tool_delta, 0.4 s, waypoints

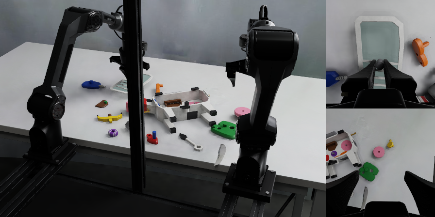R 265 560 1164, 7 88 46, 99 0 -14, 100. L -120 694 1483, 10 98 16, 87 -1 -49, 16. Camera 740, 0 49 87, 100 0 0

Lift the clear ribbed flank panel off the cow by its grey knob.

R500500500500499500500 L495496522501499499484
